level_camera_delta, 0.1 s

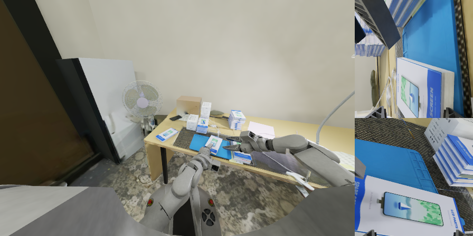R 350 484 544, -45 57 69, 57 -41 71, 69. L 237 519 528, 54 30 78, -17 95 -25, 53. Base. Camera 565, 0 46 89, 100 0 0

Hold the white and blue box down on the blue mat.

R500500500500500500501 L499499501500500500503 B500500500
